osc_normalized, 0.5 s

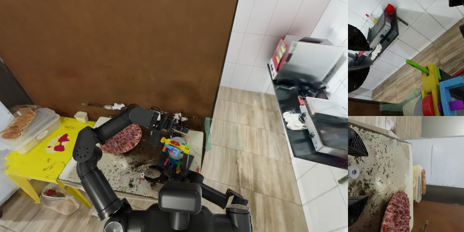R 361 205 111, 29 93 -25, 96 -29 1, 64. L 479 -31 447, 25 -73 -64, 70 59 -40, 25. Camera -121 26 1207, 68 1 -73, 4 -100 2

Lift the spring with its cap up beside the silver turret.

[-0.006, 0.042, -0.099, -0.015, 0.026, 0.078, -0.22, 0.000, 0.000, 0.000, 0.000, 0.000, 0.000, 0.51]
